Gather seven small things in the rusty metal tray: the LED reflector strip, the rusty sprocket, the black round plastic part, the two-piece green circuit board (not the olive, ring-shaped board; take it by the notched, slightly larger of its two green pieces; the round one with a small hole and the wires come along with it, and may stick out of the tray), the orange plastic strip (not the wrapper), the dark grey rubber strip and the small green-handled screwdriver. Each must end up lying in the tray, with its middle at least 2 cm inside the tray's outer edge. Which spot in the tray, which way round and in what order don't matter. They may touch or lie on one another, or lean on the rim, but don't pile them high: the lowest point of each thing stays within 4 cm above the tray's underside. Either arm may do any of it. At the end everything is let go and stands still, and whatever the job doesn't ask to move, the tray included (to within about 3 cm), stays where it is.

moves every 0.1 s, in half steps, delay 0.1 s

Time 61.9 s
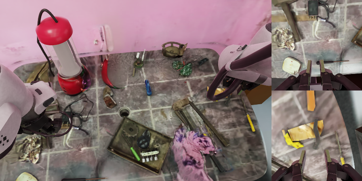C560 R602696364502600499598498478045e572560275 L428668307500600500600500507022e409549202

R504514516501494506500
R504512516501494506500
R504510516502496504500
R500506516502496504500
R497504514501496506500
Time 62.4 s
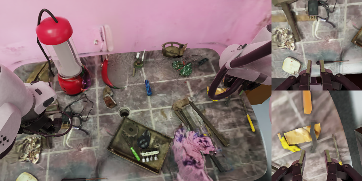C560 R604698365502600499598498478045e572561277 L428668307500600500600500507022e409549202

R493502511503496506500
R491500509503496506500
R491500507501496506500
R491498509501496506500
R493498507502496504500
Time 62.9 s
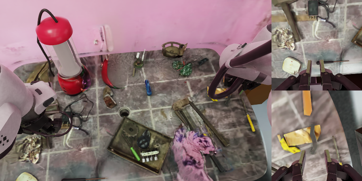C560 R604698366501600499598498479045e572562278 L428668307500600500600500507022e409549202

R496500504
hold
hold
hold
hold
